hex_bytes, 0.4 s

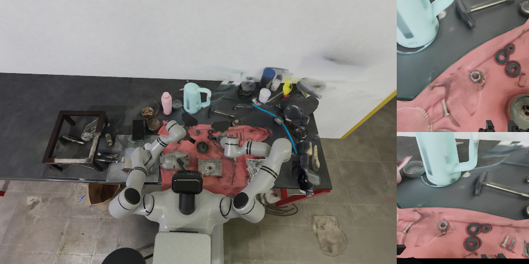R 129 1140 579, -9 83 55, 99 2 14, 19. L -25 1177 581, 23 93 29, 79 0 -62, 25. Camera 1264, 1 88 47, 100 -2 0

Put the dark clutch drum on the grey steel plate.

88D9D6792911919620B5686994692781E7F67CB9C2
